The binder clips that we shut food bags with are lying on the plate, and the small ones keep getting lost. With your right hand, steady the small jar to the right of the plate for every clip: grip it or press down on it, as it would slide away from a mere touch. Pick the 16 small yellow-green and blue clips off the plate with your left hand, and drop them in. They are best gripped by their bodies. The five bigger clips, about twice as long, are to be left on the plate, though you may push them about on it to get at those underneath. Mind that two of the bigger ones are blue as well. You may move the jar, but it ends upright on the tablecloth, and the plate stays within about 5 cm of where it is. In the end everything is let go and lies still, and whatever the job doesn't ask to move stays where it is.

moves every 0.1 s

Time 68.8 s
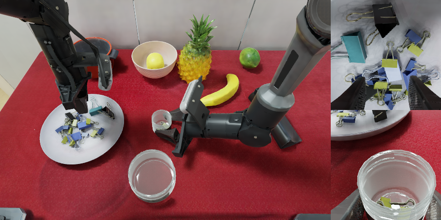C554 R496609317416544531535501594051 L448596321499599487521487403037

L497499495498508498500
L498499495
L499499495
L499500496
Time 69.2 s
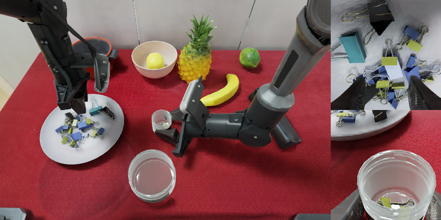C554 R496609317416544531535501594051 L448596321499599486517486402037

L499500495
L500499496
L500499497
hold
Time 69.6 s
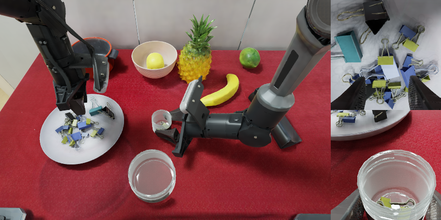C554 R496609317416544531535501594051 L448596320500599485517485403037

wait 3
L499503500
L498506500500500501500
L497507500
L498509501500500502500
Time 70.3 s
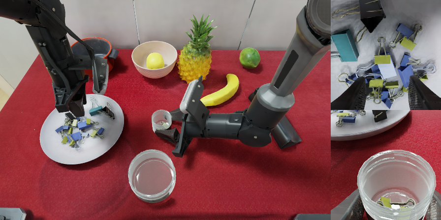C554 R496609317416544531535501594051 L447596319500599484517484403037

L498511502
L498511502
L498512502501500502500
L498513502
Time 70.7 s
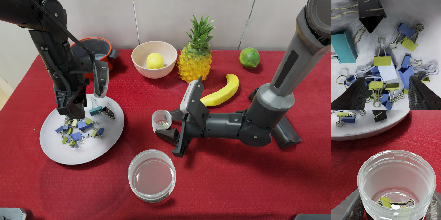C554 R496609317416544531535501594051 L447599319499599484518484403037

L499512502501500503500
L499512501
L499512501
L500512501
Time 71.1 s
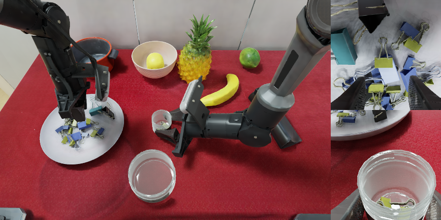C554 R496609317416544531535501594051 L446601318497599484519485403037

L500512501
L500513501
L500512501
L500512501
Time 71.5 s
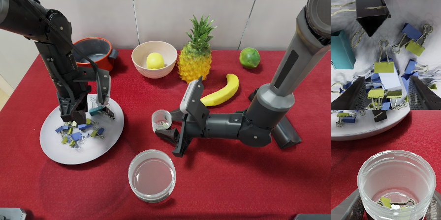C554 R496609317416544531535501594051 L446604318497599484519485403037

L501512501
L501512501
L501512501
L500513501
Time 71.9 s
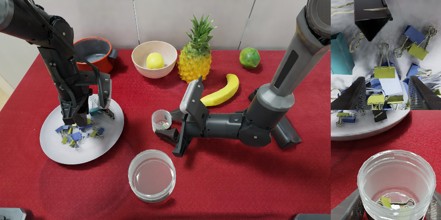C554 R496609317416544531535501594051 L446606318497599484519485403037

L500512500
L501509501
L501507501
L501505501
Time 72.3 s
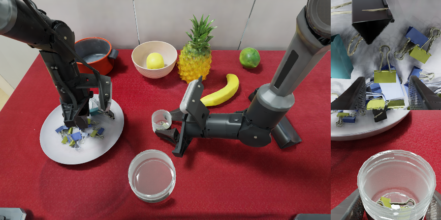C554 R496609317416544531535501594051 L446608317497599484519485403037

L501505501
L501504501
L501504501
L501503501
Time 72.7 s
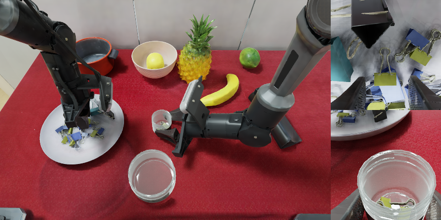C554 R496609317416544531535501594051 L446609317497599484518485403037

L500502501
hold
hold
hold
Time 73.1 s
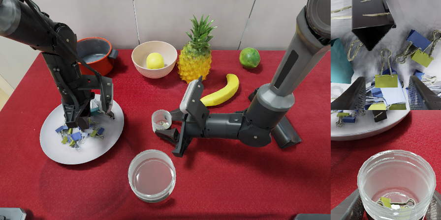C554 R496609317416544531535501594051 L446609318497599484518485403037

hold
L500500500500500500495
L500500500500500500495
L500500500500500500490
L500500500500500500490
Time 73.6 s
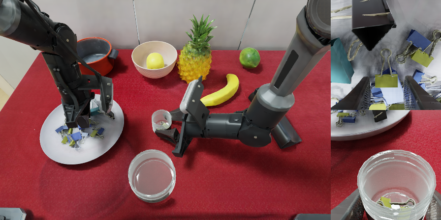C554 R496609317416544531535501594051 L446609318497599484518485403026

L500500500500500500490
L500500500500500500490
L500500500500500500490
L500501501500500500491
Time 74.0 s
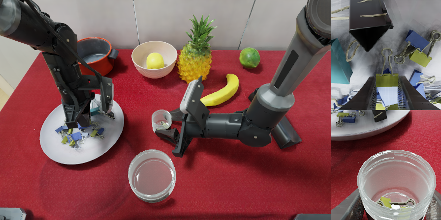C554 R496609317416544531535501594051 L446609317496599484518485403018

L500501501500500500495
L500501501500500500495
L500487503500500500495
L501473505500500500505
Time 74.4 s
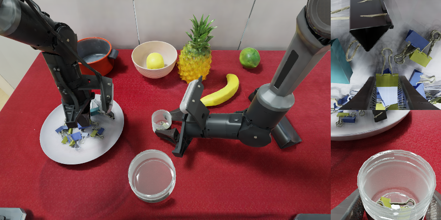C554 R496609317416544531535501594051 L446608317496599484518485403018

L517462503501499497500
L534457501502498494500
L545466498503498491500
L549476495503497489500
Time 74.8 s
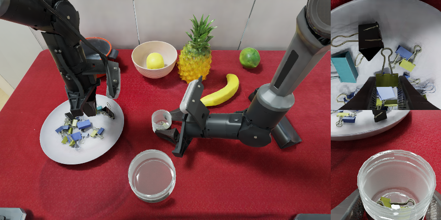C554 R496609317416544531535501594051 L455598318501599487518487403018

L546483495503497489500
L546487497503496489500
L548489500505496488500
L547491501505496488500
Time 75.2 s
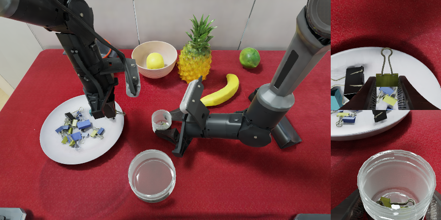C554 R496609317416544531535501594051 L469596316512599489520487403018

L548494501505496487500
L548496501504496487500
L545498500504497488500
L533497501503498492500
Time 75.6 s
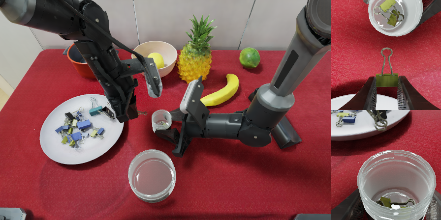C554 R496609317416544531535501594051 L481597316522597493521488403018

L528499501502498493500
L525500501502498494500
L524501501502498494500
L522500501502498494500
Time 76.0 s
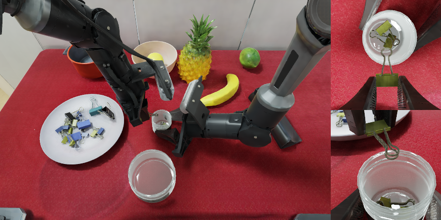C554 R496609317416544531535501594051 L488599315527596496522489403018

L519499501501498495500
L517499501501499496500
L515498501501500496500
L515498502502500496500
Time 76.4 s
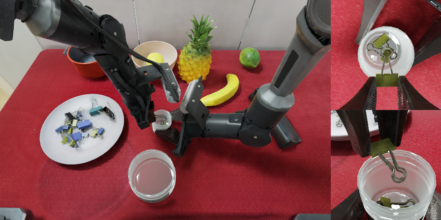C554 R496609317416544531535501594051 L491600315529595496523489403018

L515497502502499496500
L514497502502500496500
L511496502501500497500
L508495502
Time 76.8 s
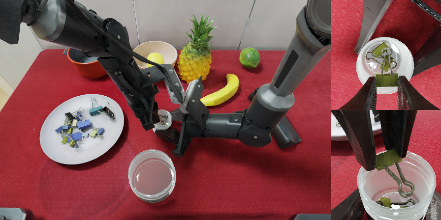C554 R496609317416544531535501594051 L494601315531595497524489404018

L507494501
L506494501
L506494501
L505495501
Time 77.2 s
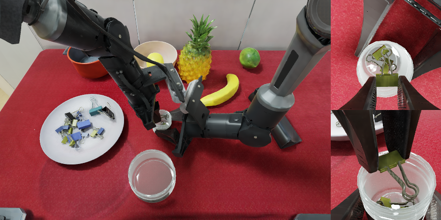C554 R496609317416544531535501594051 L494601315532595497524489404018

L504496500
L502497500
L501498500
hold
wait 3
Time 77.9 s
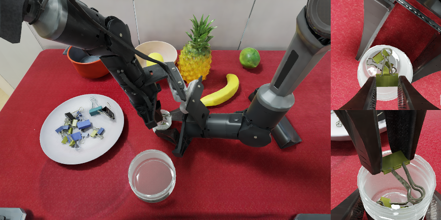C554 R496609317416544531535501594051 L495600316533594498524489404018

L500499500500500499522
L500499500500500499522
L499500500500500500513
L498501500
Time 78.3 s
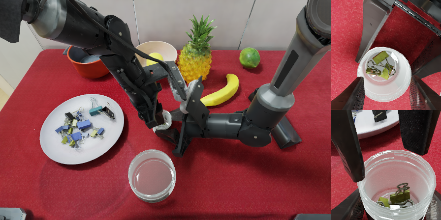C554 R496609317416544531535501594051 L496600316534594498523489403039

L498501500
L498501500
L484496499501504503500
L470491498502508505500
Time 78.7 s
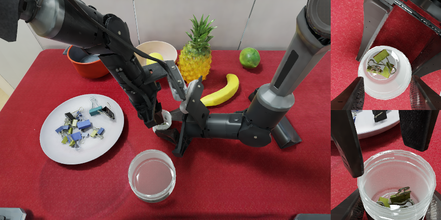C554 R496609317416544531535501594051 L494599316533594498522491403039

L465491496502509506500
L459494494502512508500
L456497493502514510500
L461499493501513509500
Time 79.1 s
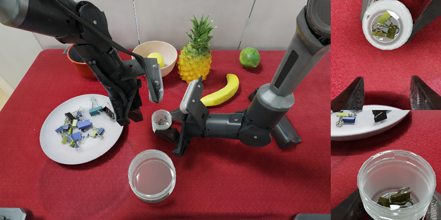C554 R496609317416544531535501594051 L484595315527596499512495401039

L460501493501514509500
L457502492501515510500
L461502493501513509500
L459504493500514509500
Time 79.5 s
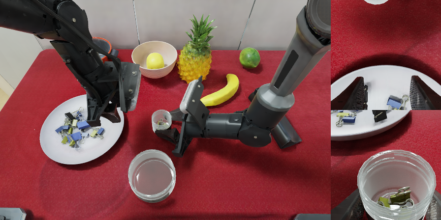C554 R496609317416544531535501594051 L470595314517598498496499400039

L460505493499514509500
L462506492499513508500
L473505493499509506500
L478506494499508505500
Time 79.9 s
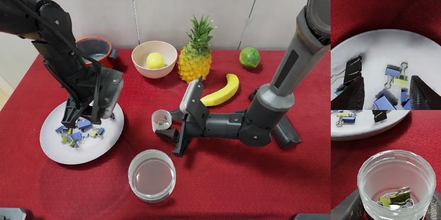C554 R496609317416544531535501594051 L460595314510599497483499401039

L480507494499507505500
L480507494498507505500
L482507495498506504500
L485506496499505504500
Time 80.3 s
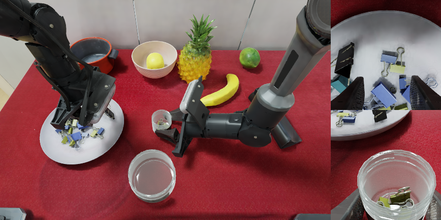C554 R496609317416544531535501594051 L456597313507600496477498403039

L487506495499504504500
L487506495499504503500
L487505496499504503500
L488505497499504503500
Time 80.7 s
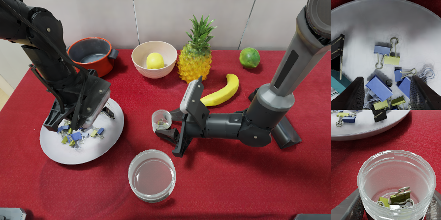C554 R496609317416544531535501594051 L453598312504600495474496404039

L491504498499503502500
L494504497
L496503497
L497503496
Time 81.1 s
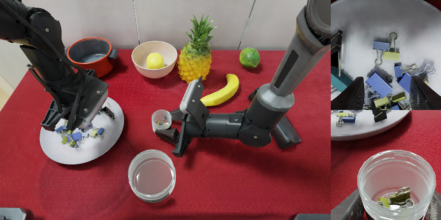C554 R496609317416544531535501594051 L451598312503600495471496404039

L497503497
L497503497
L497503497
L498502498
L499502499
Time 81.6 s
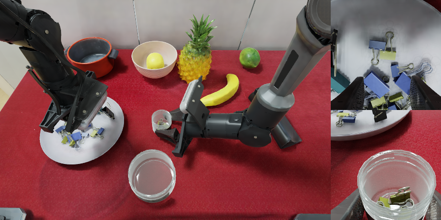C554 R496609317416544531535501594051 L451598312502600495471495404039

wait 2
L500508500
L500514501
L500520501
L501521501
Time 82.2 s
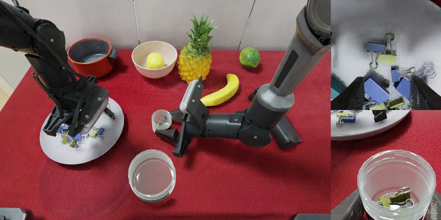C554 R496609317416544531535501594051 L450602311502600494471495404039

L501514500
L501512500
L502512499
L502513499
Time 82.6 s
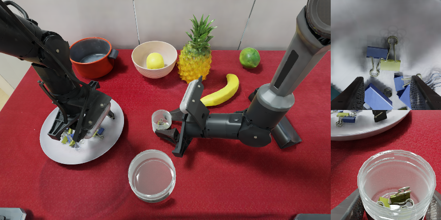C554 R496609317416544531535501594051 L450607312501600495470495405039

L502509499
L503507499
L503507499
L503509498
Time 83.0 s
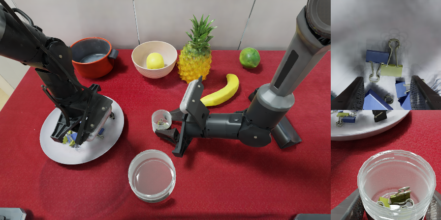C554 R496609317416544531535501594051 L450610312501600495471496405039

L502510498
L502509499
L502505499
L503503499
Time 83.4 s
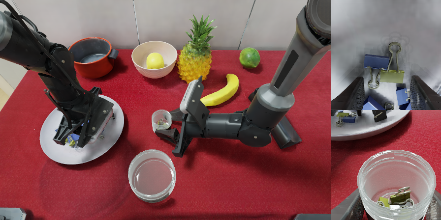C554 R496609317416544531535501594051 L450612312502600495471496405039

L503501499
L502501498
L502501498
L502501499
L502501499
hold
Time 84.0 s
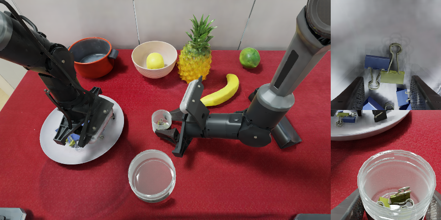C554 R496609317416544531535501594051 L450612312502600495471496404039

hold
hold
L500501499500500500495
L500501499500500500495
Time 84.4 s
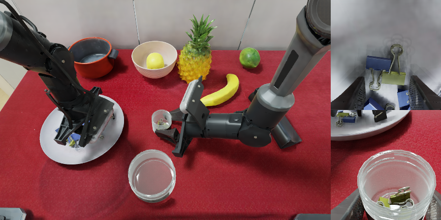C554 R496609317416544531535501594051 L450612312502600495472496404036

L500500499500500500490
L499500498500500501490
L499500497499500501490
L499500498499501501490
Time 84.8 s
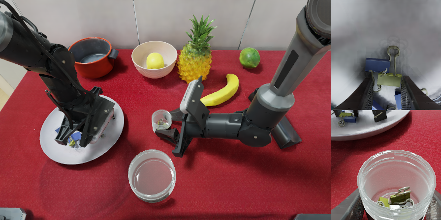C554 R496609317416544531535501594051 L451612312503600496472497404022

L499500498499501501490
L499500498499500501490
L499500498500500501490
L499500499500500500495
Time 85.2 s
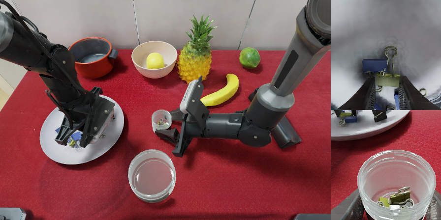C554 R496609317416544531535501594051 L451612312502600496472496404020

L499500499500500500495
L499486499500500500495
L498473500500500500505
L499462502
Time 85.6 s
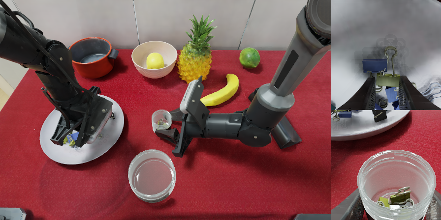C554 R496609317416544531535501594051 L450609310501600493471494404020

L500456506
L502467509
L502480510503500499500
L502490509503500499500
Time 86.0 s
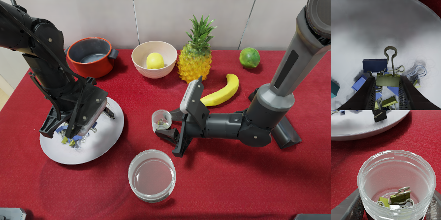C554 R496609317416544531535501594051 L450601309501600492470492405020

L502492510503499499500
L503492510503499498500
L503492510504499498500
L502494508503500498500
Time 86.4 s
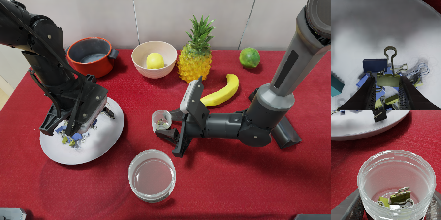C554 R496609317416544531535501594051 L450600311501600493471494405019

L501496506
L501498504
L501499502
hold
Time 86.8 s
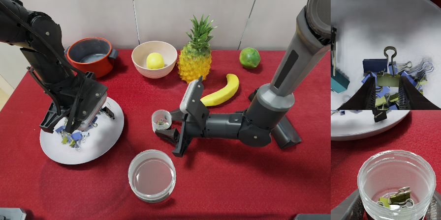C554 R496609317416544531535501594051 L450599312502600495471495404019

hold
L512492500500495499500
L522484500500491498500
L529484500500484496500
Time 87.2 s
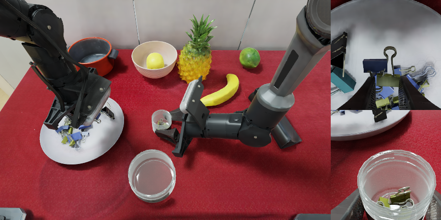C554 R496609317416544531535501594051 L454596313504600496476497403019

L531488498498479495500
L531493497497476495500
L532495497497475495500
L532498497496475494500
